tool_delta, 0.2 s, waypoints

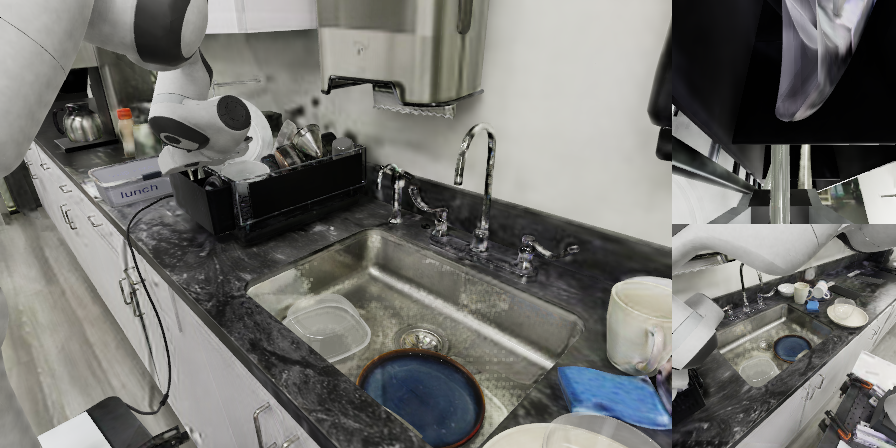R -342 300 982, -52 54 66, -78 0 -62, 9. Camera 617, -2 43 90, 100 4 0

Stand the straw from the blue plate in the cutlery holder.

R500502501500500500517
